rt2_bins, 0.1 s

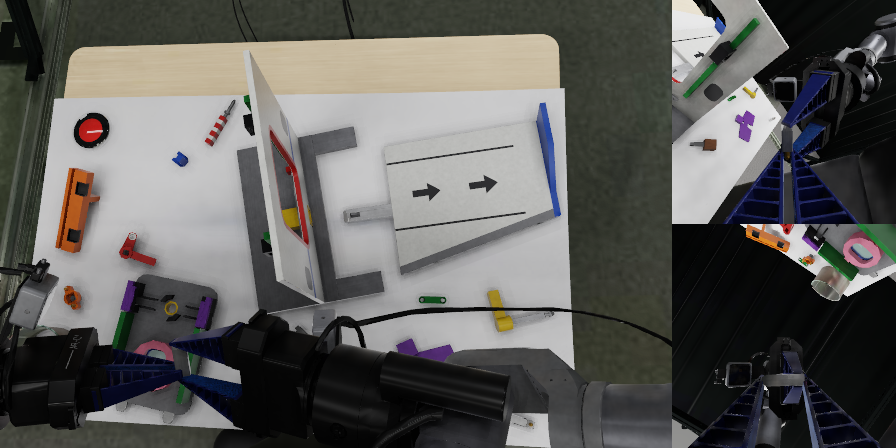R 143 28 261, 20 94 -28, -82 1 -57, 39. L 132 41 255, 14 -95 -26, -53 -30 79, 9. Camera 155 -203 856, 21 13 -97, 3 -99 -13

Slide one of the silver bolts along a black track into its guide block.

0 128 128 128 128 128 128 122 128 128 128 128 128 128 255
